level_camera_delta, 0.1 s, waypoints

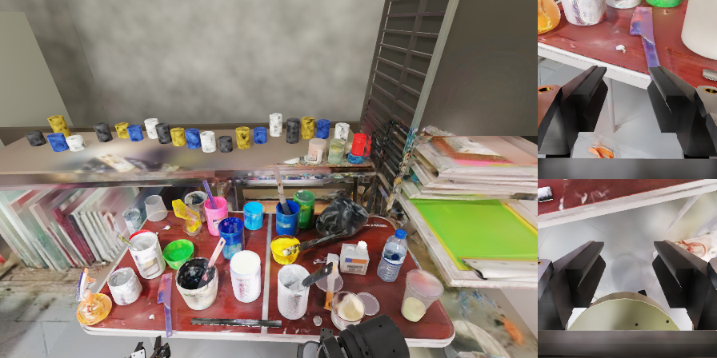R 121 708 302, 10 91 40, 97 0 -24, 41. L -336 756 355, -29 50 81, 94 0 34, 35. Base. Head 0 32. Camera 813, -1 53 85, 100 1 0

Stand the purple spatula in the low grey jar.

R499499500500501500501 L501500500500500499502 B514494503
